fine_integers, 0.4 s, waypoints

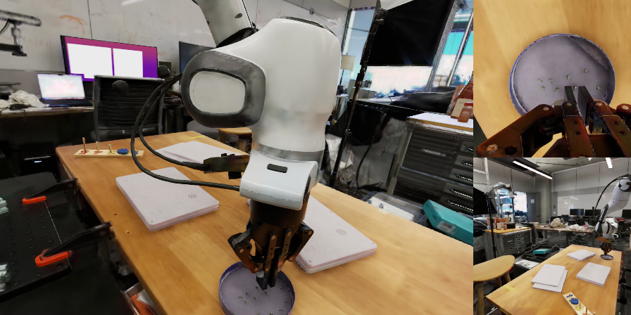R 359 -381 37, -1 0 -100, 95 -32 -1, 7. Camera 107 -541 333, 67 66 -34, 72 -69 8
35933,-38061,3682,-25489,-18306,138,697

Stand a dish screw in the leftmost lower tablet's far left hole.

36089,-36075,3460,-25629,-17988,32,765
